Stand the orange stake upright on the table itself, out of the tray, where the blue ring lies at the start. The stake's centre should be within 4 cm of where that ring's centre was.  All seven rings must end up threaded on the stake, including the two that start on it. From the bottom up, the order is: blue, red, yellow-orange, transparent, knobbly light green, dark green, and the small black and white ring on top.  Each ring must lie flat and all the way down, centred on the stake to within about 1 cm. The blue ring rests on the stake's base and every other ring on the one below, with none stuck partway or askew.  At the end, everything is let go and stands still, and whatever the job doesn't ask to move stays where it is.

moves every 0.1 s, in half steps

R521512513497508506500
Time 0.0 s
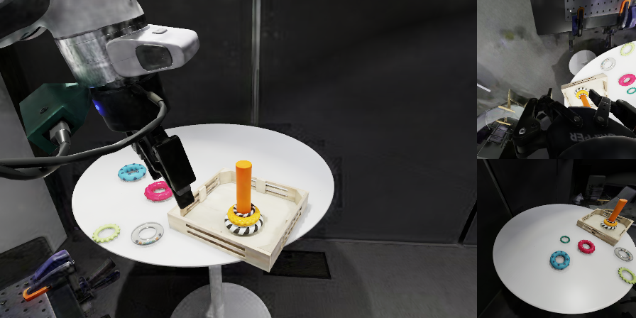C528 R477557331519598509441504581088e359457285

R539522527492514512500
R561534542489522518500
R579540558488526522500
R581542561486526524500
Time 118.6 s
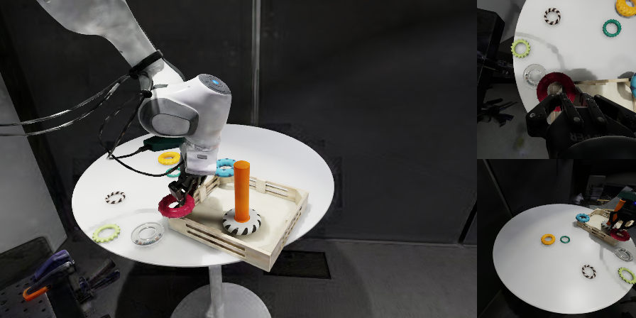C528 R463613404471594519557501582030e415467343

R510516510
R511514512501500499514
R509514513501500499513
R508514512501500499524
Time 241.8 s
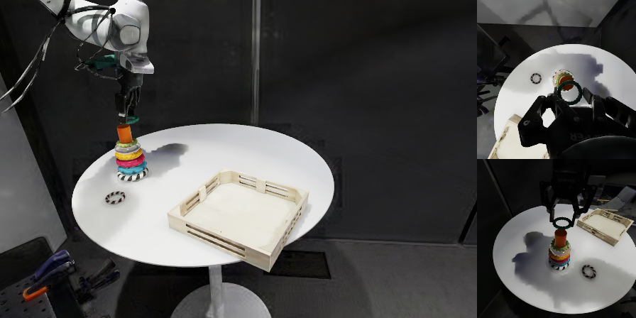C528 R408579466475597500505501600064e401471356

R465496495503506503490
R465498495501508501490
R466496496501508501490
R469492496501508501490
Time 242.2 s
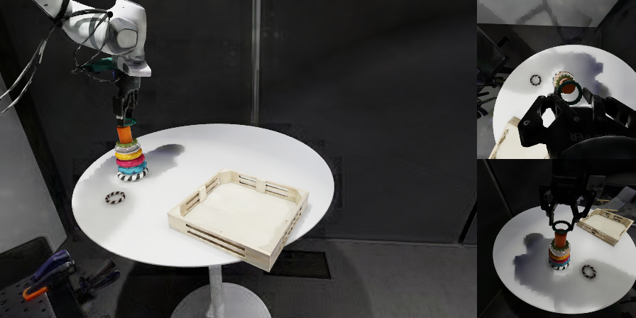C528 R406581466475597500506501600064e401471356

R475488496503506503490
R479486498503506503490
R480484496501506504490
R480484496501506504490
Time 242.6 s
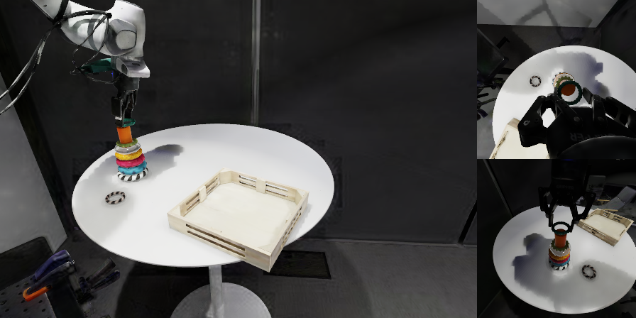C528 R405581466475597501507501600064e400471356

R483484497
R489486494
R495488494
R497494494
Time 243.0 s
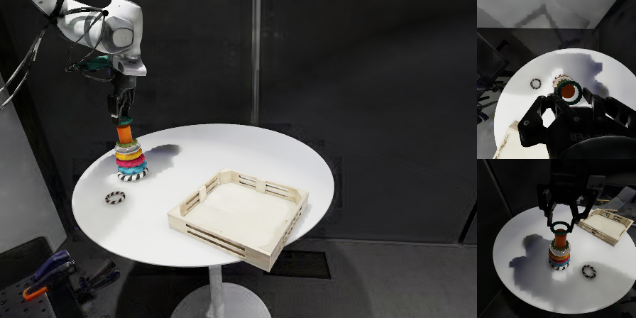C528 R403579466474597502508500600064e400470355

R502498496
hold
R503504500
R503502503
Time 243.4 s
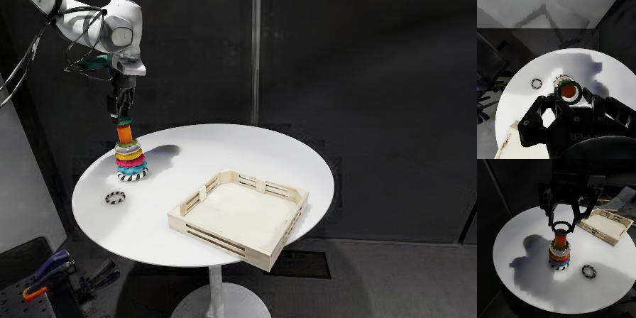C528 R403579465474597502509501600064e400469355

hold
R500502503
R498502504
R500502503
R501502504
R501502504
R501502504
R500508503
R498514504
R498526504
R499534501
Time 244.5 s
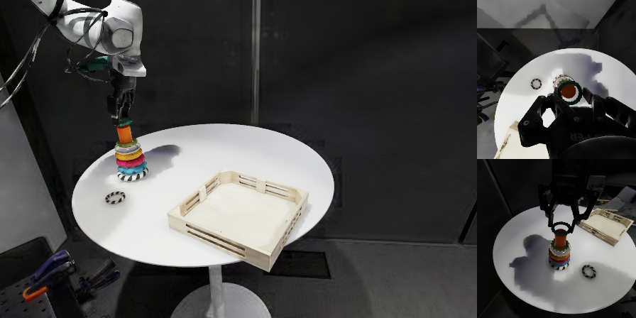C528 R403580465474596502509500600064e400470355

R499548501
R499558501
R499568501
R497574500
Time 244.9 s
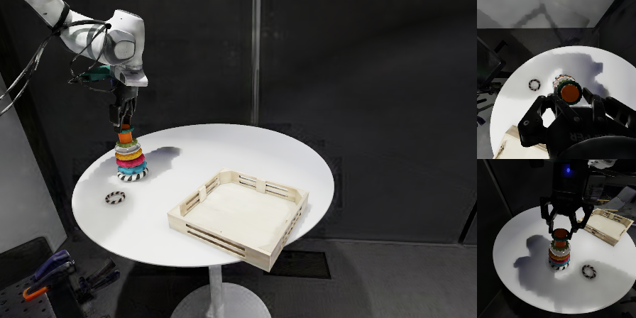C528 R403588465473596502510501599064e401472358

R497562500
R497548500
R499528501
R499516501500494497490
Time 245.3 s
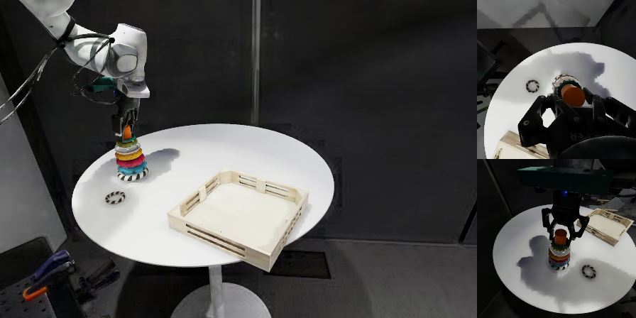C528 R403595465473596502511501599064e402475360

R499506501500494497490
R499504501502494496490
R499504501502494496524
R500504500500494497524
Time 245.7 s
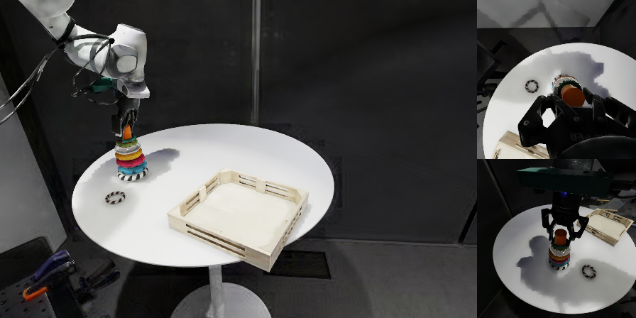C528 R403595466473596502510500599068e402475360

R500506497500496497524
R503506497500496497515
R517482495500498497506
R527456494
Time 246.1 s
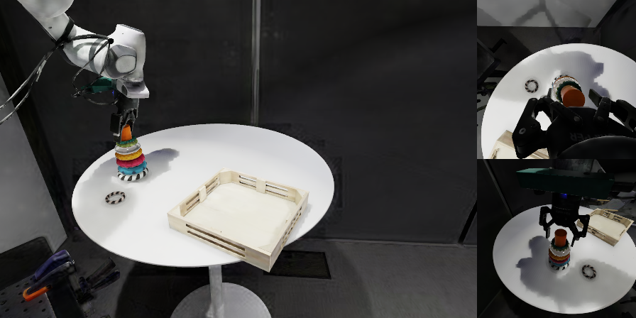C528 R403595466474596502508500600088e402475360

R553452483
R572452471
R586460458
R591472445
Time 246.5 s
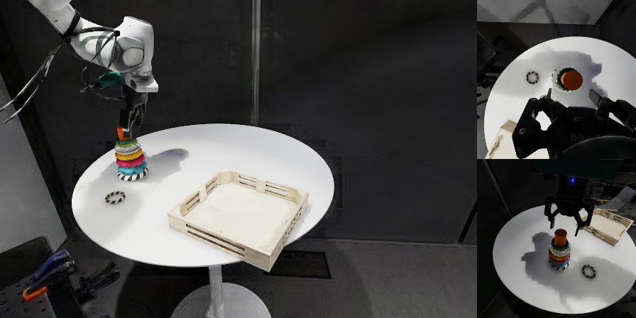C528 R413590464476597504508498600088e403473358

R587482438
R582486432
R552486444
R534486430
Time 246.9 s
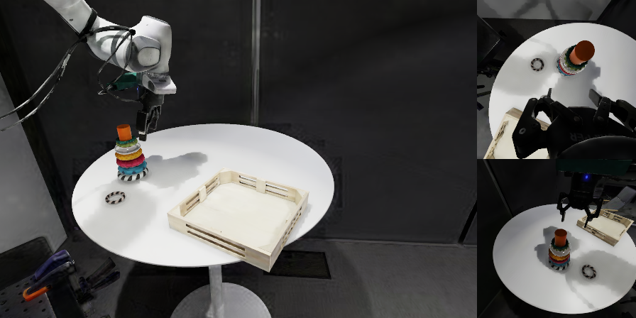C528 R427590457476597503508499600088e406471355

R520484416
R516484403
R494500402
R471516410
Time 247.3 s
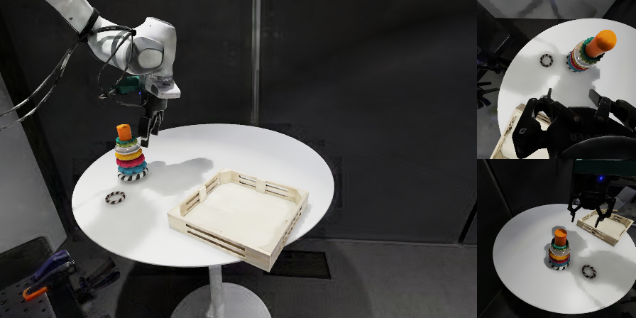C528 R430591447475597501507501600088e406468350

R449532416
R453524437
R445530447
R441534457
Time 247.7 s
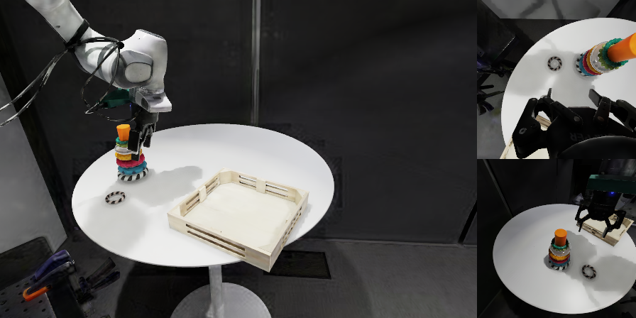C528 R424598438475597501507501600088e404466347

R432544459
R443532468
R443534471
R447534475
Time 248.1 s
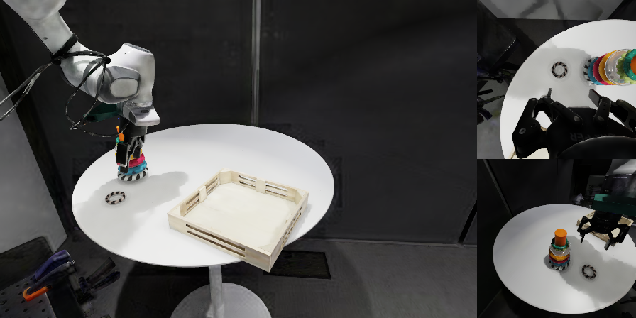C528 R416605434475597501507501600088e403465348

R447534478
R450534481
R459528486
R466524490
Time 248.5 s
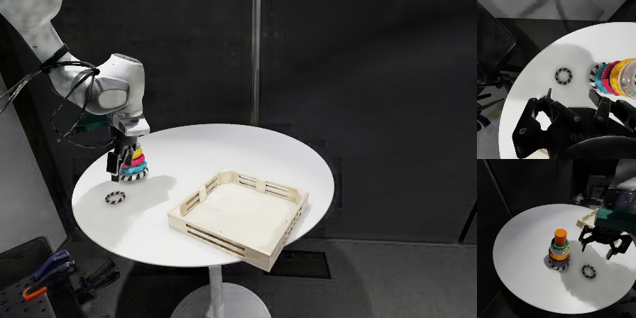C528 R410611431476597501506501600088e402466349

R473520495
R475518496500504503500
R476516498500504503500
R475514499501506504500
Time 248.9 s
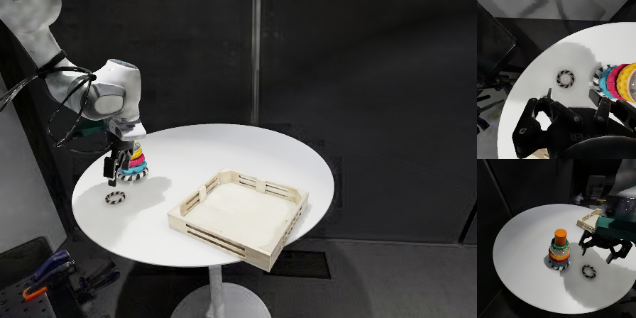C528 R408613429476597501506501600088e402466350

R475514499501506504500
R476514498501506504500
R480510499
R484506501
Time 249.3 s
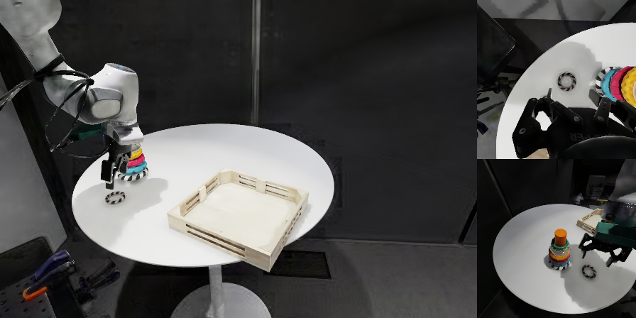C528 R406616429475597501506501600088e402467351

R486502502
R487500504
R490498501
R494498500
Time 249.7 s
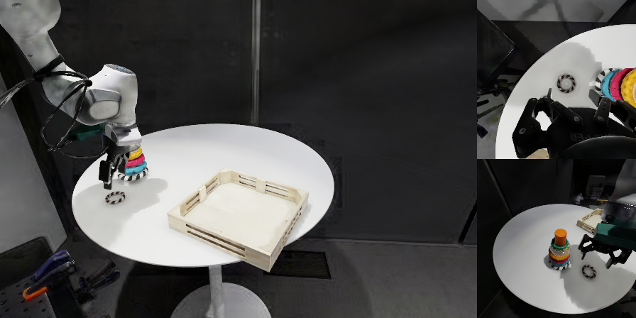C528 R405616429474597502508500600088e402467351

hold
hold
hold
hold
R494528500
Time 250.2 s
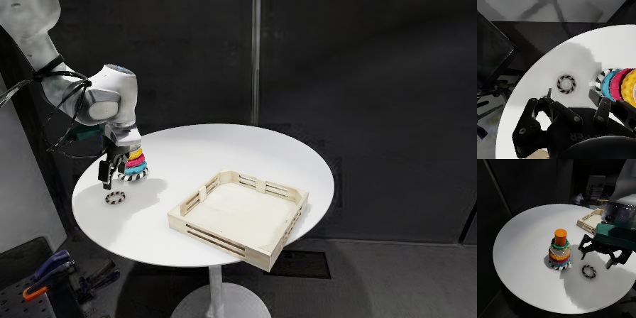C528 R405616429474597502508500600088e402467351

R486556499
R482566501
R480572502
R483566505
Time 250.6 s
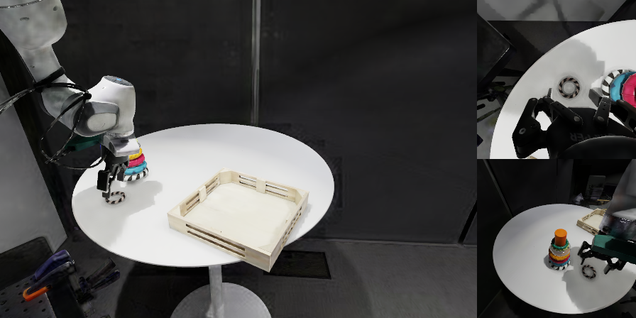C528 R402624428474597502509500600088e404471355

R488548508
R491532511
R495518515
R497508517
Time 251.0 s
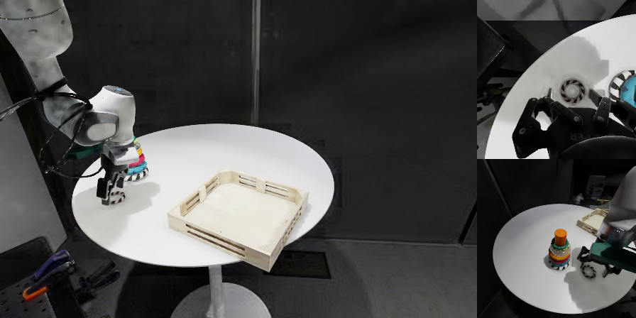C528 R401628427474597502509501600088e405473358

R498506515
R497504514
R495506513
R495506510
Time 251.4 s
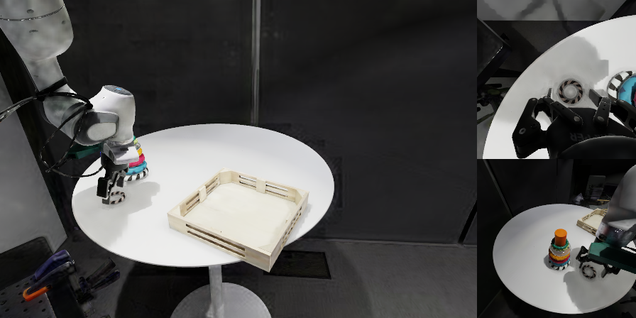C528 R401628429474596502509500600088e405474358

R500506506499498499460
R504504502499498499460
R507502499499500499460
R506500497500500500460
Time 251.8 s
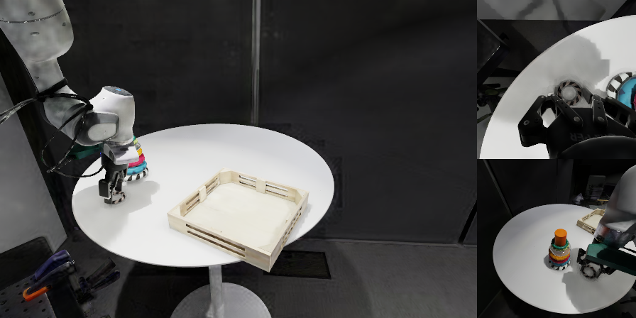C528 R401629430474597502509500600062e404475359

R503498497500500500460
R502498496500500500460
R500498497500500500460
R500498497500500500460
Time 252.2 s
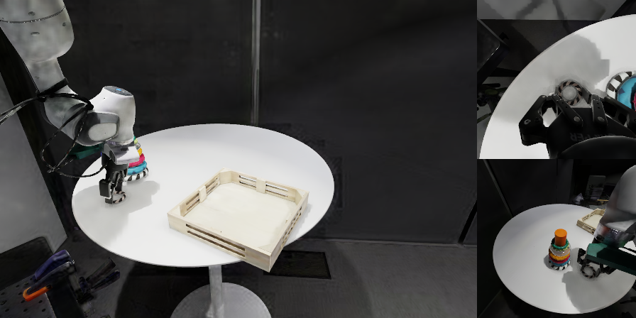C528 R401629430474597502509500600060e404474359

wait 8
R500472497
R500444500
R501398513
R501362524
R502336534
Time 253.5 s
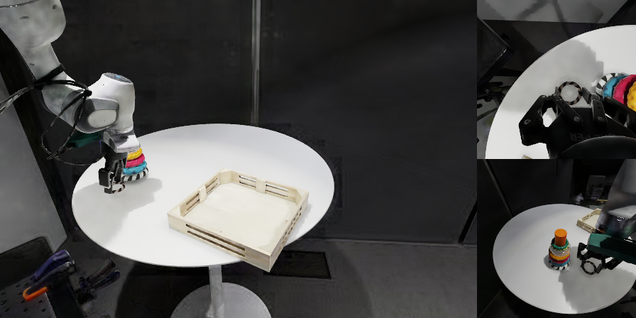C528 R401618433474596503507499600060e402469354

R500326541
R500328544
R501334542494504497490
R504342545494502497490
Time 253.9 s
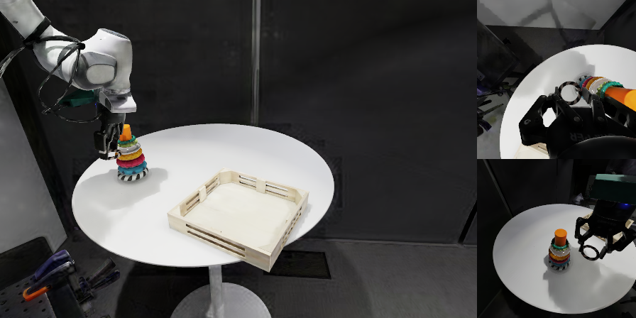C528 R401593440472596504507498600060e396461344

R507348548493504496490
R511358561495504494490
R512366574495504494490
R513428581495504494490
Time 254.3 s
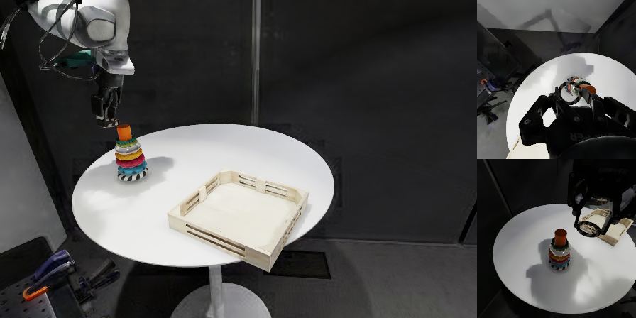C528 R401571448472596504506497600060e394459340

R513482578493504496490
R513528573492504494490
R513552567490504495490
R514550556492506497490
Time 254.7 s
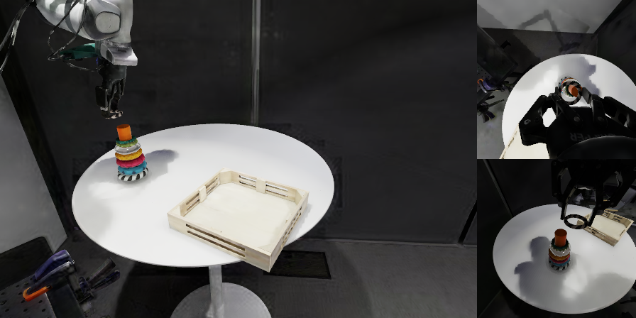C528 R401571457472596504506498600060e395462345

R514542550493506496490
R515532543495506494490
R516526537496506493490
R512522533496506493490
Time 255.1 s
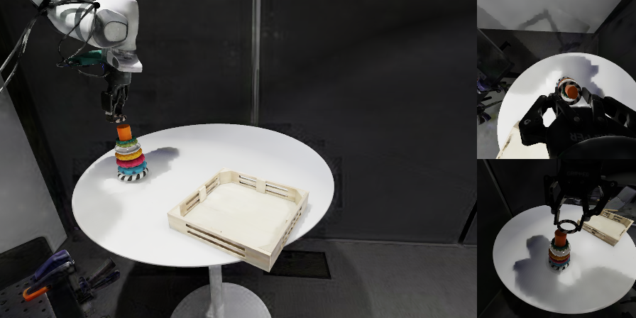C528 R401575461471596503506499600060e398465350

R512522530496504493490
R512522530496504493490
R513522529497506494490
R515520527497506494490
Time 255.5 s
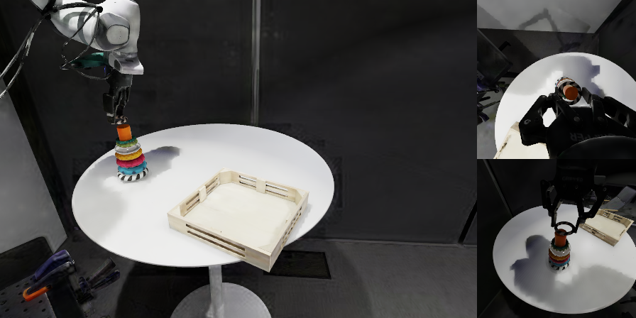C528 R401577462471596502506499600060e398467352

R513516523497506494490
R512514522497506494490
R512510519499506493490
R511508517497506491490
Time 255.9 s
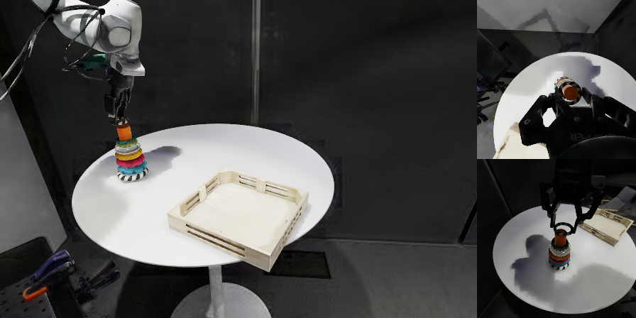C528 R401578463471596502506500600060e399468353

R511508517497506491490
R511508517497506491490
R509508516497504494490
R508508512
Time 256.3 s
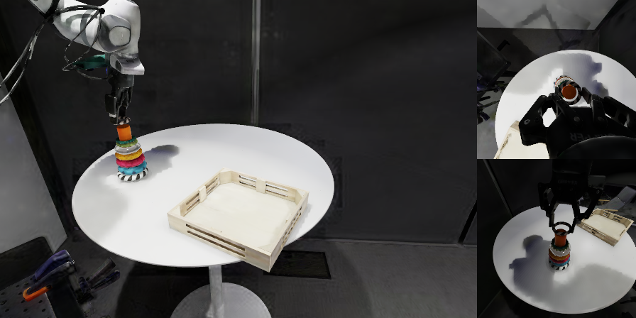C528 R402578465474597502508500600060e399469354

R505506506
R504502502
hold
R499496499
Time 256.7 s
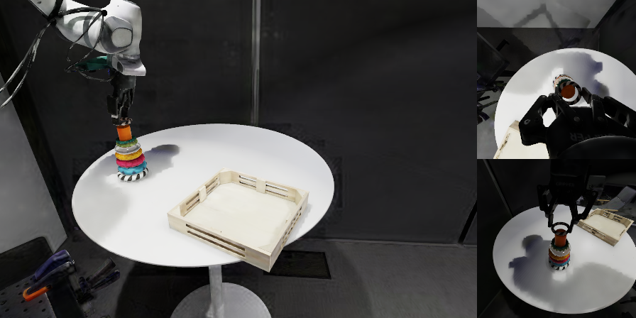C528 R403579466475597502508501600060e399470355

R497496497
R497496494
R497498494
R497498494
R497498494
R497498494
R497498494
R499504496
R499510496
R499524496
R499538496
R500560497
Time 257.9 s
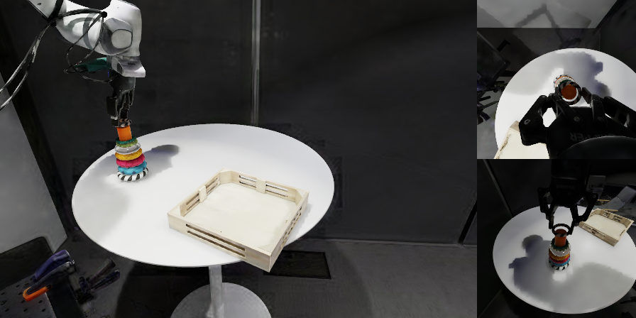C528 R402581465474597501508502600060e399470356

R501580501
R503574506
R503562506
R503540509
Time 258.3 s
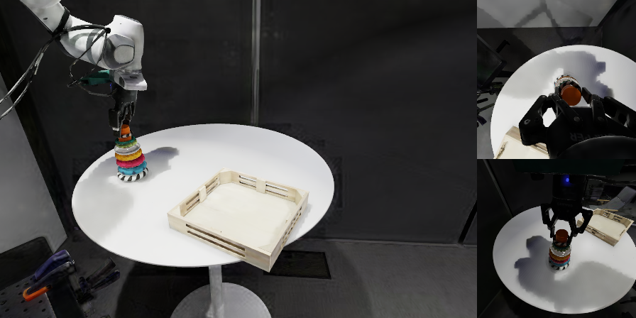C528 R402590464474597500509503600060e400473359

R503522509
R504512507
R504508507
R504508507504498499528
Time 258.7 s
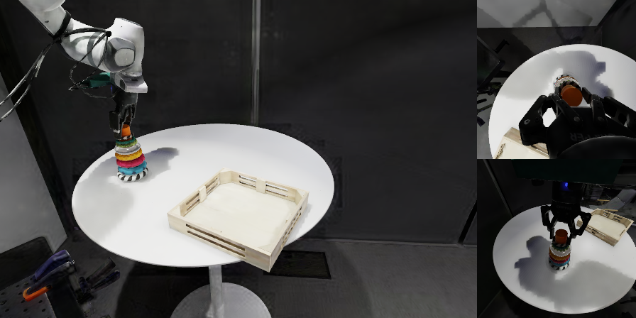C528 R402591465474597500509502600060e400473359

R503508506504498499528
R501508501503498500528
R500506500503498500520
R507480499501498507510
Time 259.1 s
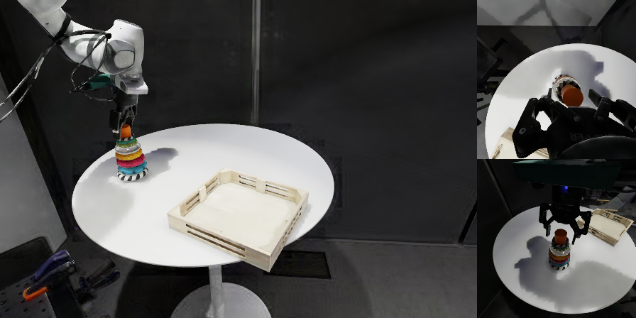C528 R403592465475597502508501600088e401474359

R513452499501500513500
R538424497502502523500
R561402492500502533500
R582418489502502534500
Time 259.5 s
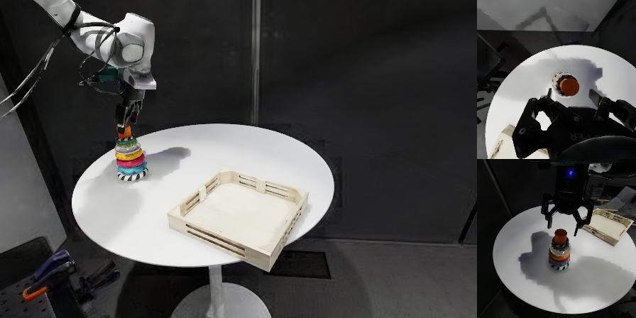C528 R409586465468595502508500600088e403473358

R591444489502500534500
R587474490503500533500
R581494496502500531500
R573502503502500531500
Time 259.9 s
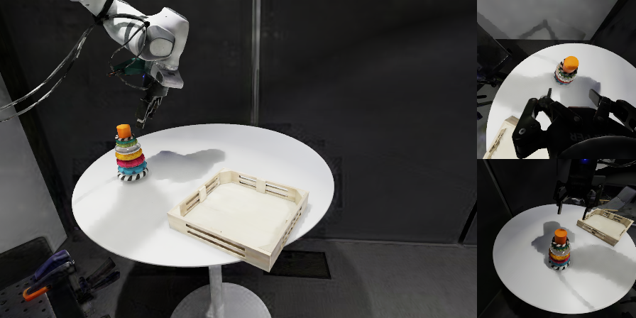C528 R424582462457590504509500600088e411475356

R565502508502500528500
R555498512502500526500
R532492514502500520500
R524488514501500518500
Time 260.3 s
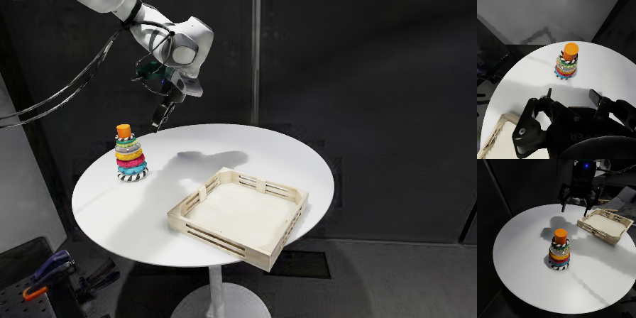C528 R434584461450587504508500600088e418481358

R519486512502500517500
R519484509501500516500
R521486508501500516500
R520486506501500516500
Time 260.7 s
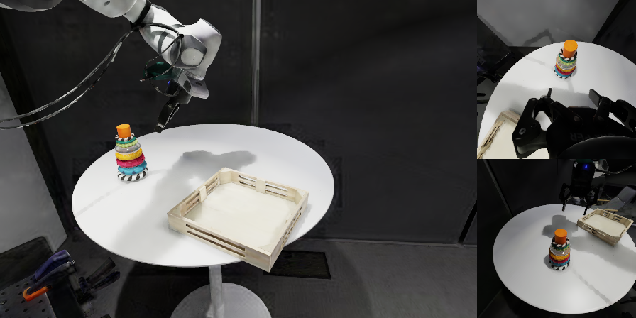C528 R437584461448585504508501600088e420483359

R520486506501502516500
R518486508502502514500
R517486506502502514500
R513484505501500513500
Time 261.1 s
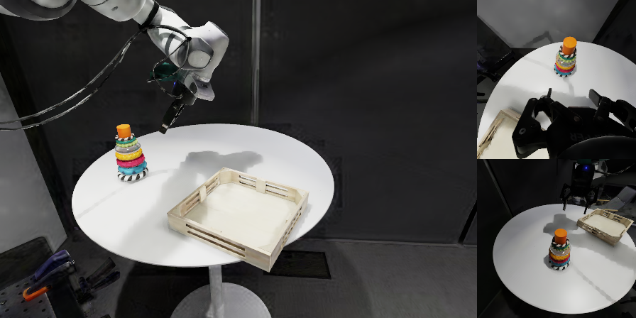C528 R440585461445584504508501600088e423486360

R507484504501500513500
R503484506501500510500
R500484506501502510500
R497482506501502510500
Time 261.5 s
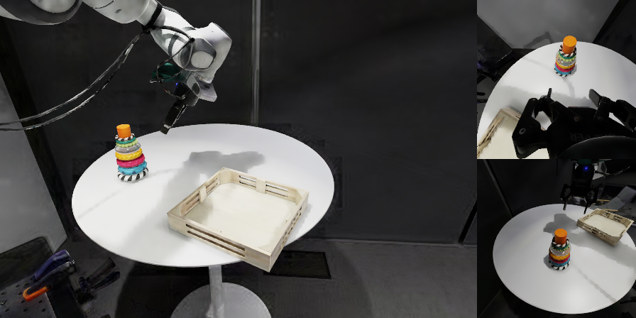C528 R441585461444583504508501600088e424487360

R497482506501502510500
R500484506501502507500
R501490504
R500496503
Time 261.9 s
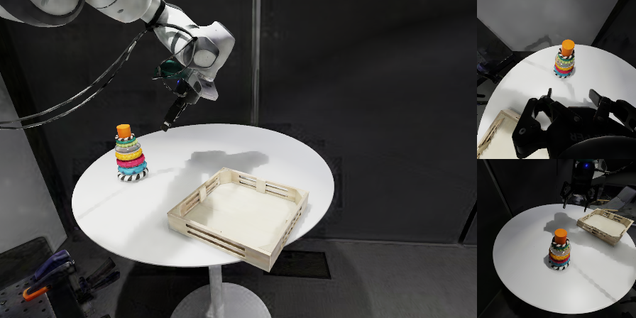C528 R441583462442581504508501600088e424488360

hold
R496502501
R496500501
hold
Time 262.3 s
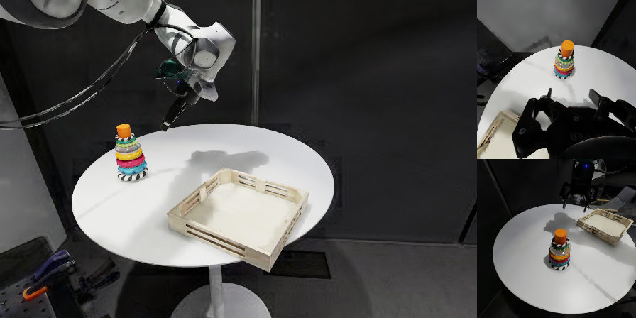C528 R440583462441581504508500600088e425488360

hold
hold
hold
hold
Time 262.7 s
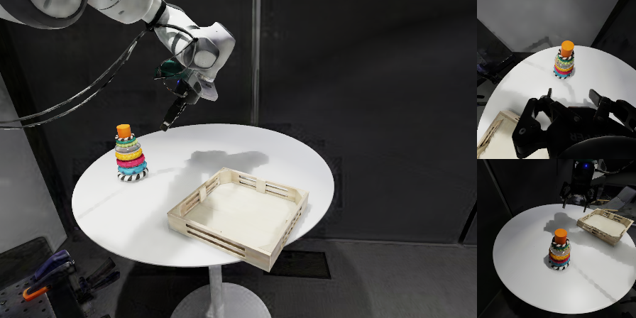C528 R440583462441581505508500600088e425488360

hold
hold
hold
hold
